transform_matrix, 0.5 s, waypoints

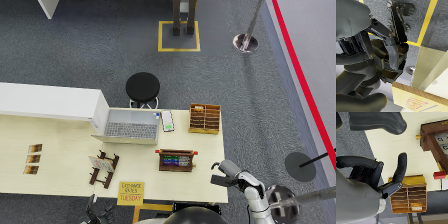R 345 -176 248, -1 64 -76, 100 1 0, 32, tips 69 92 120, 67 123 143, 46 91 76, 21 106 83, 1 113 79. L 175 361 5, 55 -83 -1, 0 0 100, 36, tips 60 -104 106, 57 -140 125, 32 -104 59, 13 -114 66, -8 -116 61. Camera 71 36 1385, 47 3 -88, 6 -100 0
right matrix: -0.006 1.000 -0.010 0.345 0.765 0.011 0.645 -0.176 0.645 -0.004 -0.765 0.248; gripper: 0.032; thumb: 0.069 0.092 0.120; index: 0.067 0.123 0.143; middle: 0.046 0.091 0.076; ring: 0.021 0.106 0.083; little: 0.001 0.113 0.079
left matrix: 0.833 0.005 0.553 0.175 0.553 -0.003 -0.833 0.361 -0.002 1.000 -0.005 0.005; gripper: 0.036; thumb: 0.060 -0.104 0.106; index: 0.057 -0.140 0.125; middle: 0.032 -0.104 0.059; ring: 0.013 -0.114 0.066; little: -0.008 -0.116 0.061

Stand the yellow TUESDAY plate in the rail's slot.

right matrix: -0.006 1.000 -0.010 0.345 0.764 0.011 0.645 -0.176 0.645 -0.004 -0.764 0.248; gripper: 0.035
left matrix: 0.848 0.000 0.531 0.202 0.531 0.001 -0.848 0.329 -0.001 1.000 0.001 0.005; gripper: 0.034; thumb: 0.060 -0.104 0.105; index: 0.057 -0.139 0.125
